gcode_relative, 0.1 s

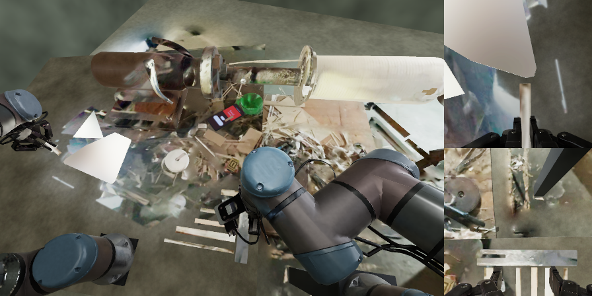R 185 -49 466, 0 0 -100, -100 1 0, 61. L 326 718 442, 0 0 -100, -89 45 0, 13. Camera 69 -20 1053, 45 13 -88, 14 -99 -8

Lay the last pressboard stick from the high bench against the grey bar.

T1 G91 G1 X11.1 Y-25.9 Z4.9 A0.1 B-0.1 C0.0 S77.2
T2 G91 G1 X-1.0 Y-28.2 Z0.9 A-0.1 B0.0 C0.8 S0.1
